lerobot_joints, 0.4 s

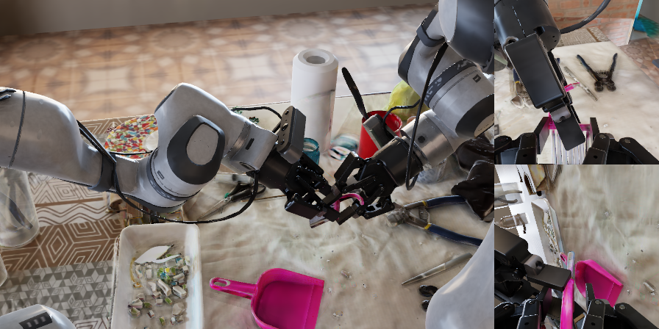R joints 2 17 -16 -132 55 101 -47, 421 -210 122, -18 83 -52, -19 -55 -81, 42. L joints 31 71 -71 -120 22 157 71, 425 -208 130, -26 -78 -57, -95 32 0, 50. Camera -349 82 887, 76 -13 -63, -17 -99 0
{"right_j1.pos": 1.7, "right_j2.pos": 17.4, "right_j3.pos": -16.3, "right_j4.pos": -132.3, "right_j5.pos": 55.3, "right_j6.pos": 101.2, "right_j7.pos": -47.4, "right_grip.pos": 48, "left_j1.pos": 30.7, "left_j2.pos": 70.8, "left_j3.pos": -70.8, "left_j4.pos": -120.0, "left_j5.pos": 21.9, "left_j6.pos": 157.3, "left_j7.pos": 71.3, "left_grip.pos": 57}

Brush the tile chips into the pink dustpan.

{"right_j1.pos": 1.6, "right_j2.pos": 17.4, "right_j3.pos": -16.2, "right_j4.pos": -132.5, "right_j5.pos": 55.8, "right_j6.pos": 101.4, "right_j7.pos": -48.4, "right_grip.pos": 47, "left_j1.pos": 30.6, "left_j2.pos": 70.2, "left_j3.pos": -70.7, "left_j4.pos": -120.1, "left_j5.pos": 21.7, "left_j6.pos": 157.4, "left_j7.pos": 71.0, "left_grip.pos": 12}
